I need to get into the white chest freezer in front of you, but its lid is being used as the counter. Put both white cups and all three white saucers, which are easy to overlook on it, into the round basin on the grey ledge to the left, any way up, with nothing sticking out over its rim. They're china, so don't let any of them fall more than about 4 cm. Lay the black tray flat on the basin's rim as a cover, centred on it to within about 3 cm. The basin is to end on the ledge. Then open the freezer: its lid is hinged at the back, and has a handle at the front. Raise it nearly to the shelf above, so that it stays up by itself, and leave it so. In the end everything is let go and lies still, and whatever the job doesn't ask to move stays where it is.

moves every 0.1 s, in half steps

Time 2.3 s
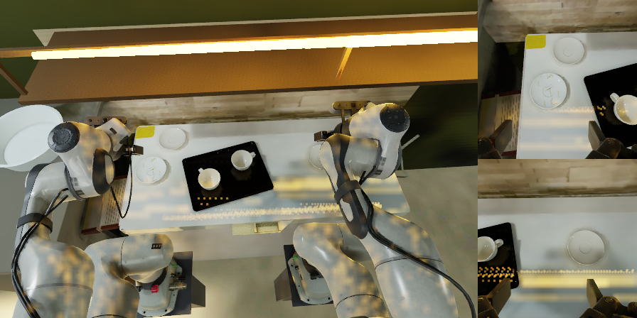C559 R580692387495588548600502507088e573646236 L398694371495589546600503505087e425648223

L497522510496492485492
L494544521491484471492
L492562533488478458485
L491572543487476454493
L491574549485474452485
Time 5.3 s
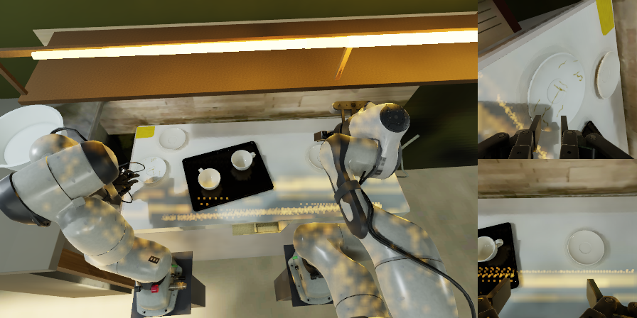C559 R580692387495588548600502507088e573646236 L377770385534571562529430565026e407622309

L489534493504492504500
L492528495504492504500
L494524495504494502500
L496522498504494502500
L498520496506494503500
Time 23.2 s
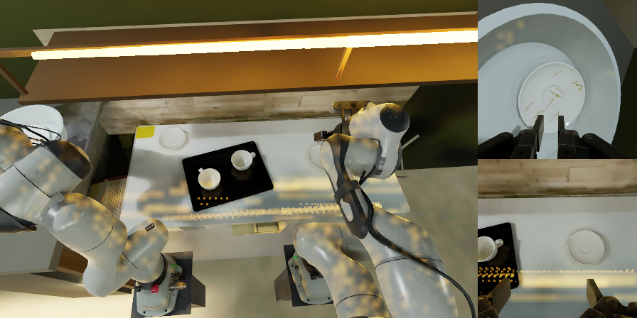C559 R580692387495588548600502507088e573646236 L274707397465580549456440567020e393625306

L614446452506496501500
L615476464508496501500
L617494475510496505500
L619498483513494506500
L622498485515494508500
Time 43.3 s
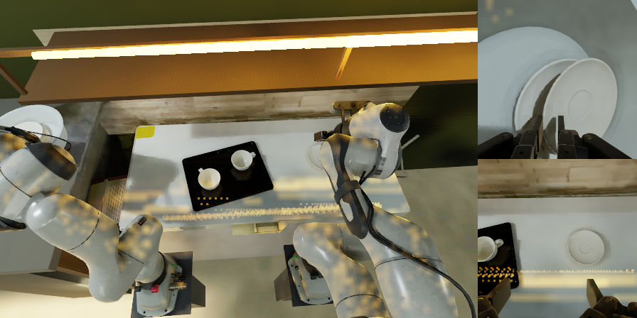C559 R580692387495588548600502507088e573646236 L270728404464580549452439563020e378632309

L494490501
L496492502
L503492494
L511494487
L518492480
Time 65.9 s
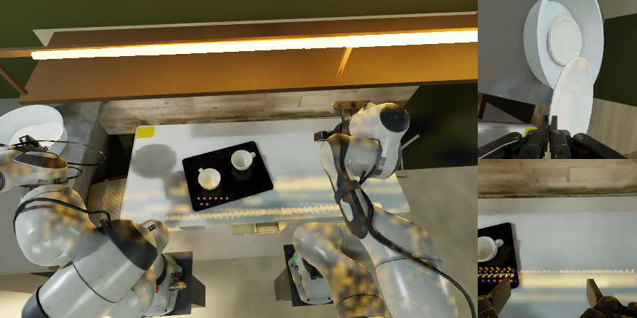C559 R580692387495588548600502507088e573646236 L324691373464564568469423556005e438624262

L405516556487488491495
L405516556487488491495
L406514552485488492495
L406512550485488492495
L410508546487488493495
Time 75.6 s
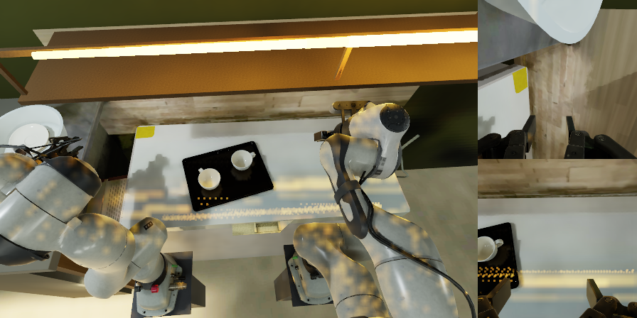C559 R580692387495588548600502507088e573646236 L339717400529544585501411546039e405619293

L749630600479632584500e488512571
L755630578489642585500e496514576
L758626555499650584500e507516579
L754620534509658581500e519516581
L746614513516664576500e533518580
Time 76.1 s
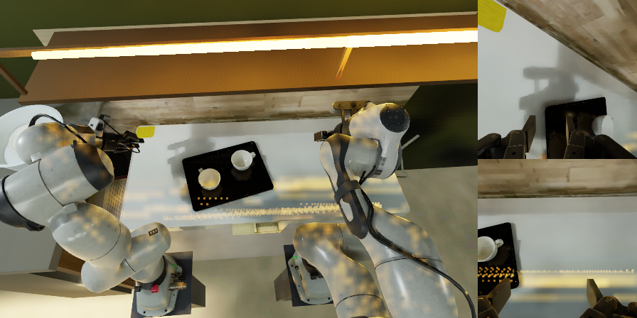C559 R580692387495588548600502507088e573646236 L392740413560571537574433507039e406622307

L736608496523668569500e544520577
L719598484527668561500e552520572
L696588475531664552500e557522565
L676576471532658542500e558520555
L658566469529648533500e559520547
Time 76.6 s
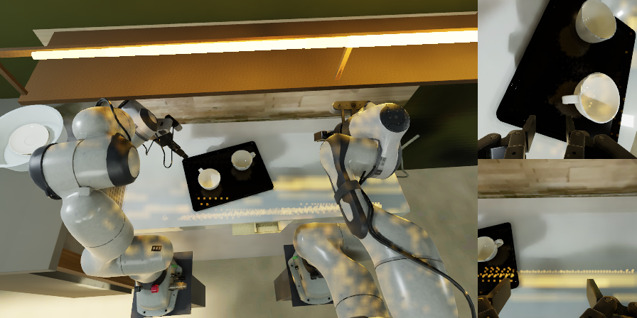C559 R580692387495588548600502507088e573646236 L437758408546588488550463422039e416625319

L640556471527636527500e558518537
L617546475524620521500e553516528
L595536478520600516500e546514521
L568526485517578512500e537510514
L539516496513554509500e523506507
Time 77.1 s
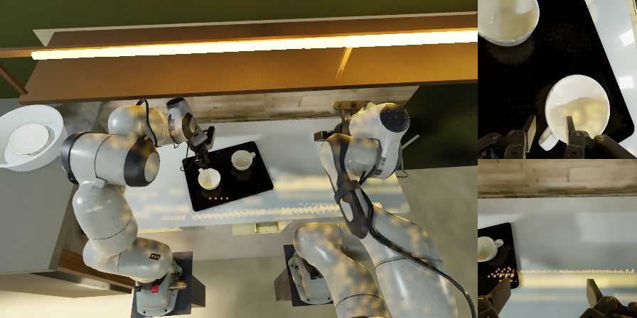C559 R580692387495588548600502507088e573646236 L460766400525593473491475404039e425628325

L513508506511532507500e514502502
L499502512509518507500
L491498513508512505500
L491498511508508505500
L491498511507506507500
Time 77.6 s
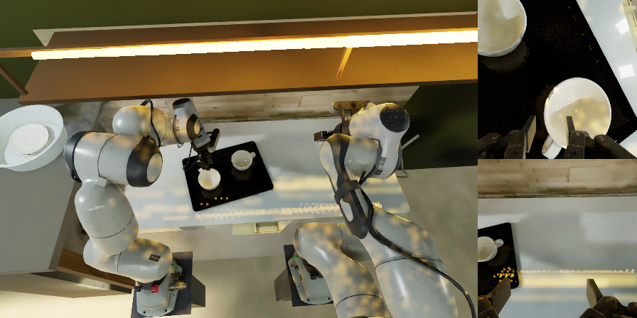C559 R580692387495588548600502507088e573646236 L462767400522594473482477404039e426629326

L491498511507506507500
L493498507506504505500
L498496504
hold
hold
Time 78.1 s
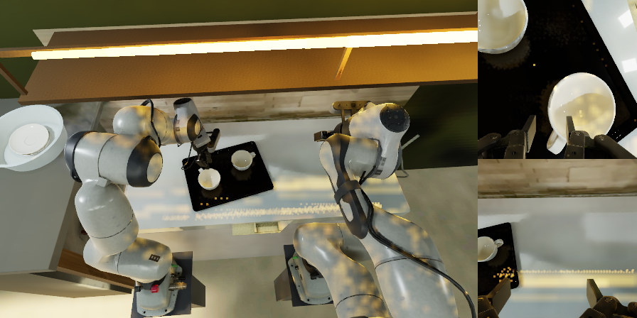C559 R580692387495588548600502507088e573646236 L461767402520595475480479404039e426629326

L500496498
L498496498
L498496498
L498496498
L500496498
L500496498
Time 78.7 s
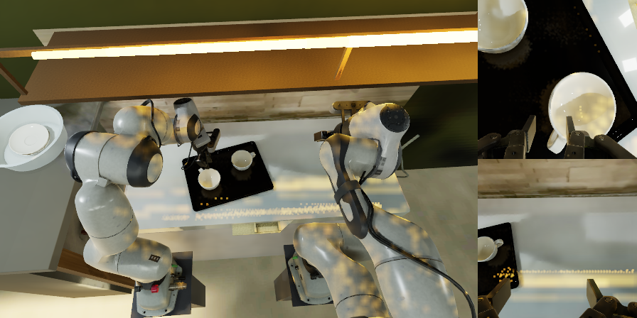C559 R580692387495588548600502507088e573646236 L461767402519595475480479404039e426629326

L500496498
L500496498
hold
L500500496
L498500496
L498500496
L509528491
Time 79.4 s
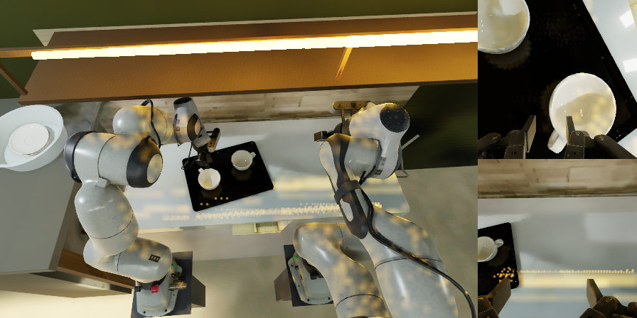C559 R580692387495588548600502507088e573646236 L461767402519595476481479404039e426629325

L522556486
L530574487
L527572491
L525562497
L520548502
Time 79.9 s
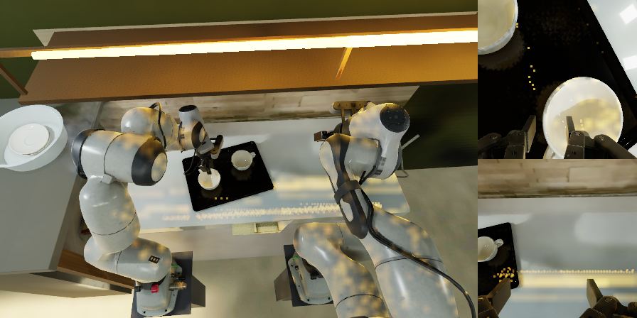C559 R580692387495588548600502507088e573646236 L463775399517595475480479404039e428631328

L518538504
L517528506500498496461
L517522506500498496461
L515518506500498496462
L515516506498498496477
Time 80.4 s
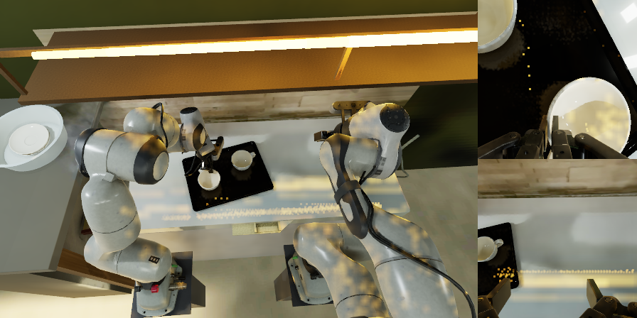C559 R580692387495588548600502507088e573646236 L463777399517595476480479404007e429632329

L516516504498498496492
L513518506498498496494
L513518506498498496494
L513516506498498496494
L513516506
L513516506
L513516506
L513516506
L514490504
L514462504
L507440491
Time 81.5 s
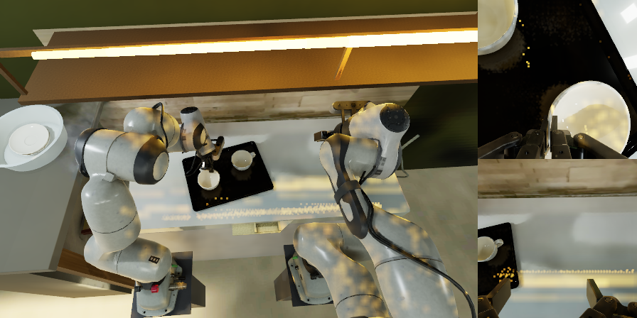C559 R580692387495588548600502507088e573646236 L464777399517595476480479404005e429632329

L499420476
L495424475
L492434477
L492452479
L492466481
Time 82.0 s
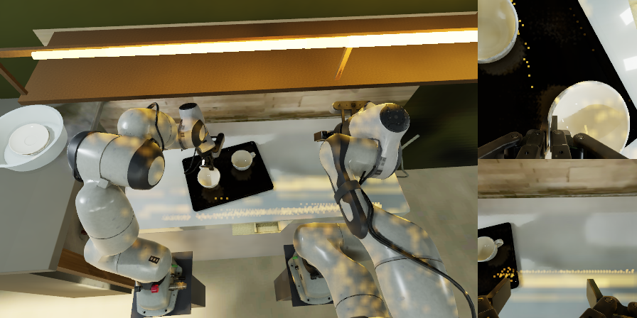C559 R580692387495588548600502507088e573646236 L465770398518595476480480404005e428629324

L492472483
L492474485
L493474489
L497478492
L501486494
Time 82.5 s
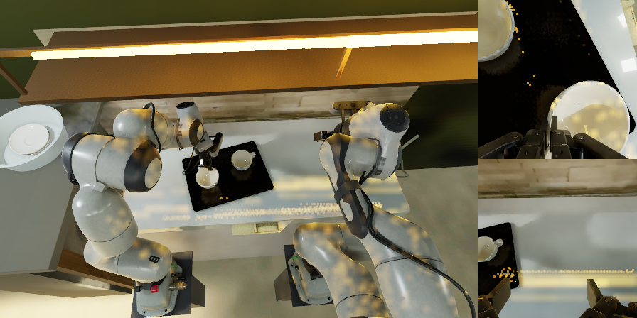C559 R580692387495588548600502507088e573646236 L463767396519595475481479404005e427627322

L502496496
L504502498
L502506502
L502506504
L501506506
L501506506
L501506506
L502506504
L502506504
L502506504
L487502511500492498495e495502506
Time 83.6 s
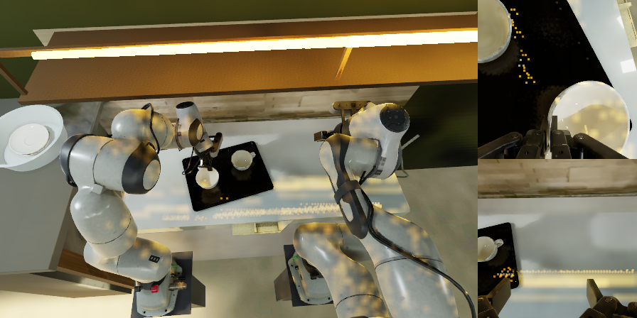C559 R580692387495588548600502507088e573646236 L463766395519595475481479404005e427627321

L449494525496470496495e483500504
L389478544491438491495e462496500
L319460558485402486495e441492491
L252436563478370477495e422486477
L306440541484400482495e441486473
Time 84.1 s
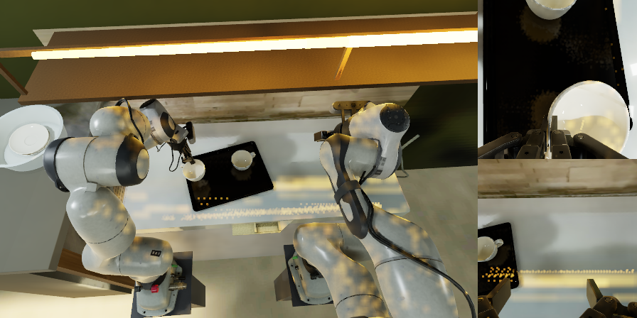C559 R580692387495588548600502507088e573646236 L437763405539591483528471408005e418626321

L281418530485386474495e435482455
L256394519484362462495e433478436
L318410510487390468495e452482444
L261390492492376459495e448480428
L221366471498358445495e449478414
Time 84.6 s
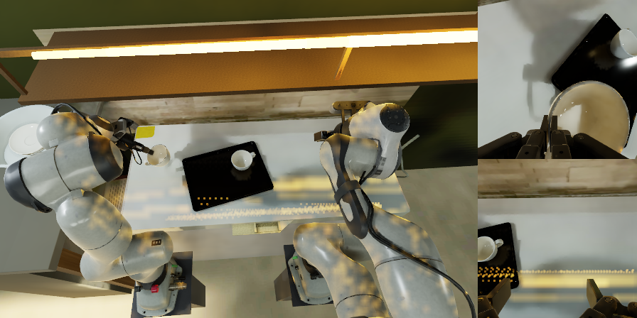C559 R580692387495588548600502507088e573646236 L391749409558579518577454456005e405624314

L290390473501390456495e465482430
L245368438510382449495e471482416
L224346409518372442495e480482407
L297376427515404455495e492486427
L279362385525404454495e499486421
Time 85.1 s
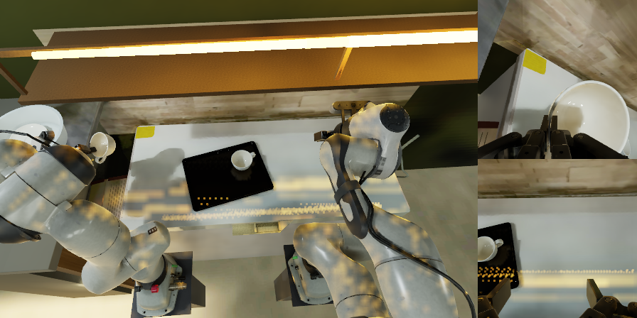C559 R580692387495588548600502507088e573646236 L339727396545557568571430511005e397622300

L280352363531404453495e507488422
L344386398526428465495e511490441
L353386377528434469495e514490443
L380396386527444473495e518492450
L409412410525456477495e519494460
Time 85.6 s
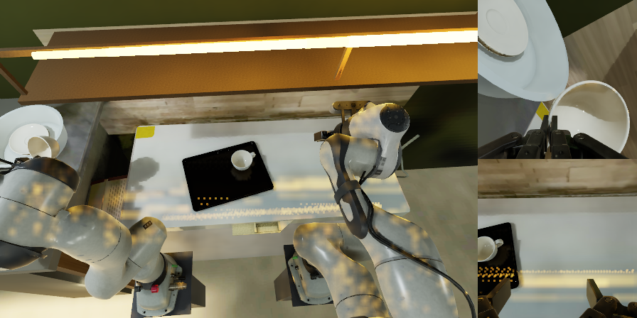C559 R580692387495588548600502507088e573646236 L305708373515536592546415526005e397621291

L452438442516474484495e515494470
L487462476509488489495
L506476501505496492495
L513480511503500494495
L513482509503500494495
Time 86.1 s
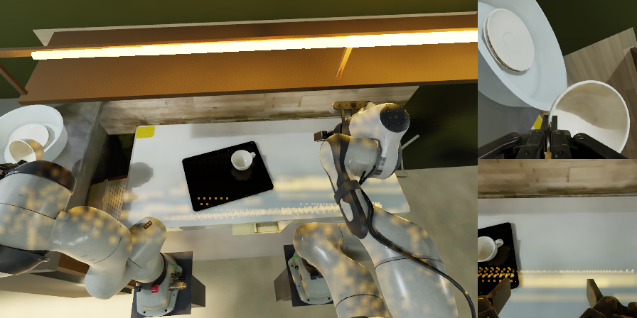C559 R580692387495588548600502507088e573646236 L300704367509531595541412525005e397621289

L511482505503498494495
L508482501
L506486499
L506492497
L506498497
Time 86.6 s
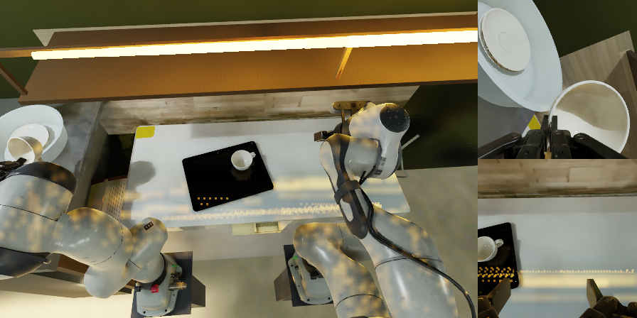C559 R580692387495588548600502507088e573646236 L300701368509530595539411524005e398620288

L504502498
L502504500
hold
hold
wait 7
L488498519483500506495
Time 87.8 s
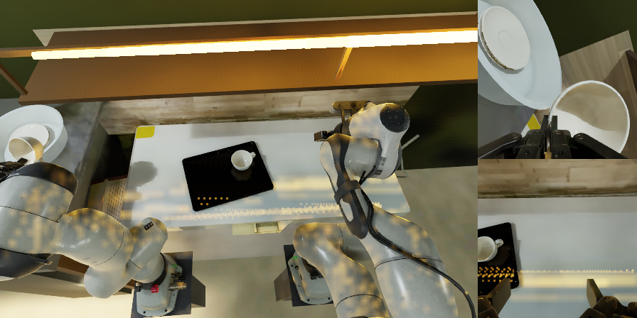C559 R580692387495588548600502507088e573646236 L301701367509529595538411524005e399620287

L480496538468502513495
L476490556454504517495
L475482564448504516495
L473480561448504518495
L470482555448504518495
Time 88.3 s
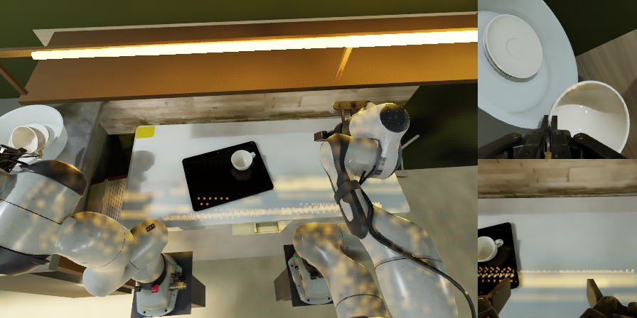C559 R580692387495588548600502507088e573646236 L297700378504555584547425547005e401620289

L466488551446502518495
L462494550446502518495
L458496554446502518495
L454502555446502518495
L447512557444502518495
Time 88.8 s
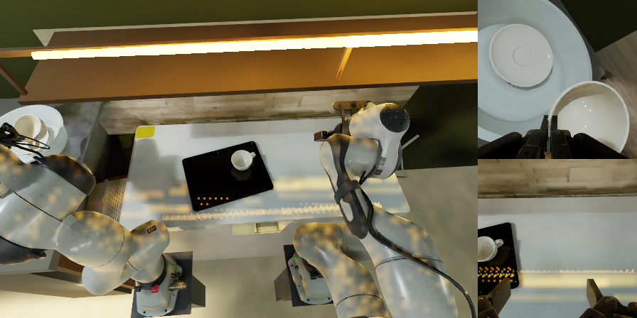C559 R580692387495588548600502507088e573646236 L294695387498576565555447565005e402620293

L441520558444500518495
L440534556448500516495
L442544552450500515495
L447570540457500511495
L455588529463500510495
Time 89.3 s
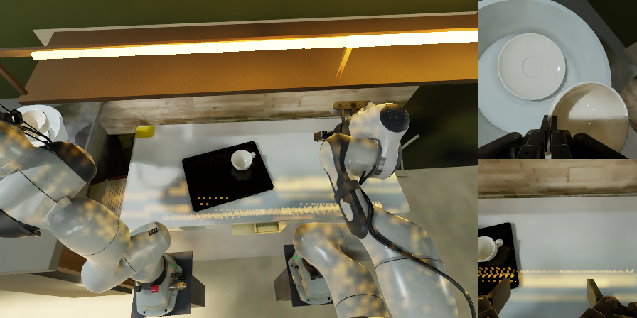C559 R580692387495588548600502507088e573646236 L289698399489591540559474576005e396623305

L462606512471500505495
L468614500479500504495
L471616493485500504495
L477592489490500503495
L485572488492502503495
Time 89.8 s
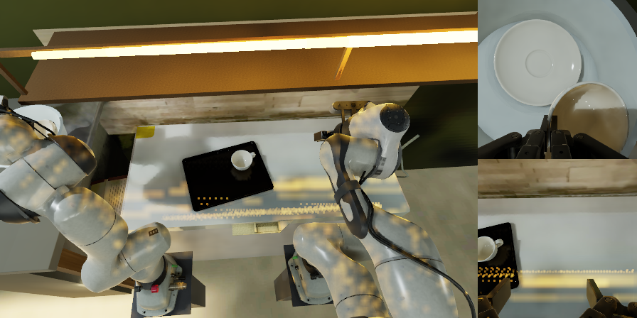C559 R580692387495588548600502507088e573646236 L286714401487594533559480579005e391627312

L489554491494504501495
L491546493494504501495
L491548493494504501495
L490546495494504501495
L490544495496504502495
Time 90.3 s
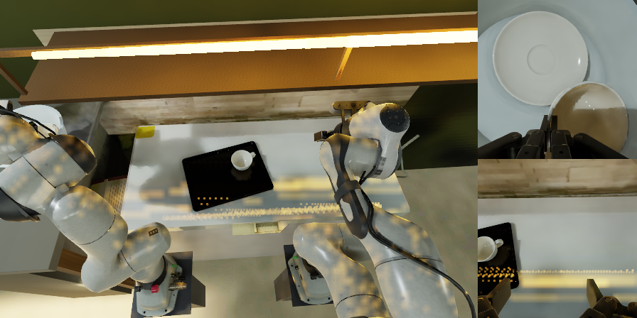C559 R580692387495588548600502507088e573646236 L286719400486594532558482579005e391627313

L490540495496506502495
L492538495496506500495
L494534497496506500517
L494532497496504500517
L494530497496504500517
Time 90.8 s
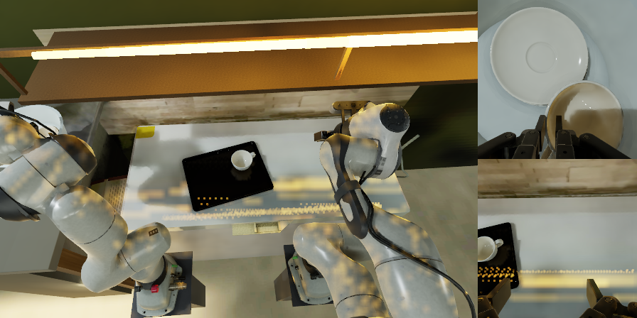C559 R580692387495588548600502507088e573646236 L285720400485594532558482579019e390628313

L494532495496504500507
L496532496494504497500
L496532496494504497500
L496530496496504498500
L496524496
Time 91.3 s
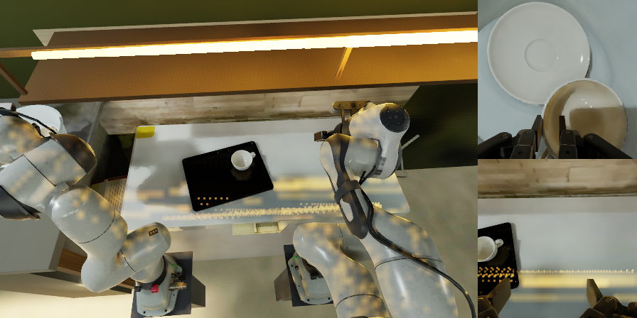C559 R580692387495588548600502507088e573646236 L285722400486594531559483579022e390628314

L494514497
L494502497
L494494499
L496462498
L500434496
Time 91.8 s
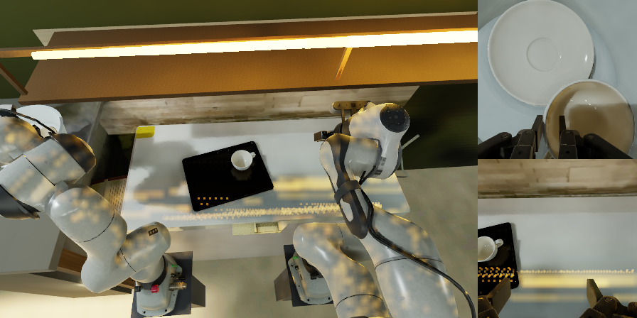C559 R580692387495588548600502507088e573646236 L284723400486594531560483578022e389629314

L509402489502500498500
L519378478504500496500
L528390461515500496500
L538414446525500493500
L547448437535502490500
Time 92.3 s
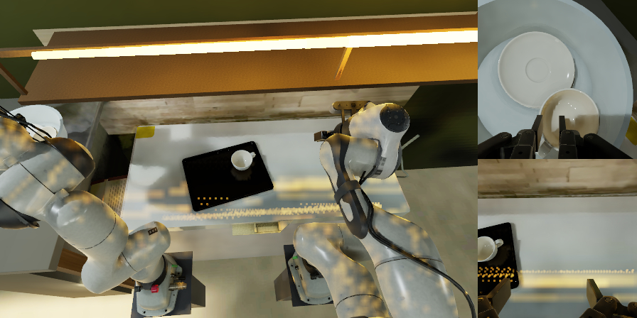C559 R580692387495588548600502507088e573646236 L284706400486591538560477576022e392626309

L556474430542504488500
L560488428545502489507
L562492428547502491507
L564492431547502491509
L566490433549502491500
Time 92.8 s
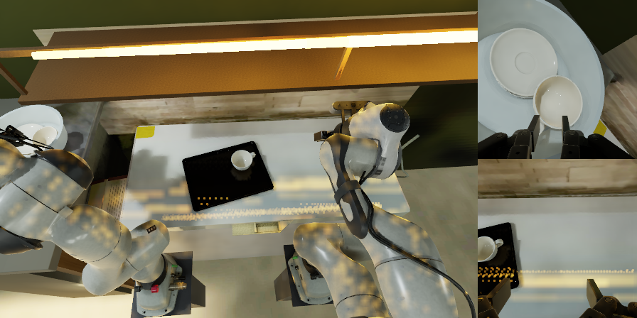C559 R580692387495588548600502507088e573646236 L290702389494574567560449561030e399621296

L566488435549502489505
L569488437550502487500
L569486441548504487505
L564484449543504489500
L559484456537504490500
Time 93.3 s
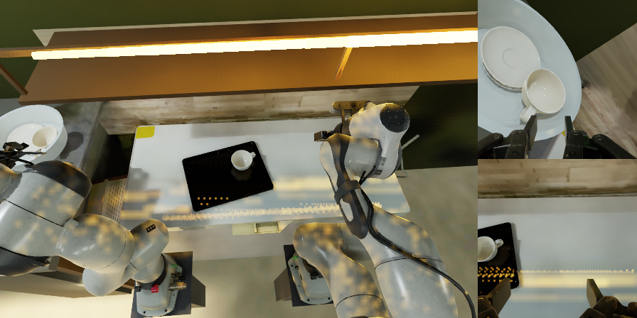C559 R580692387495588548600502507088e573646236 L296701380498553585558431544036e403619288

L549486471525502493500
L545486477521502494500
L542486483521504494500
L542486481521504492500
L541488476521504492500
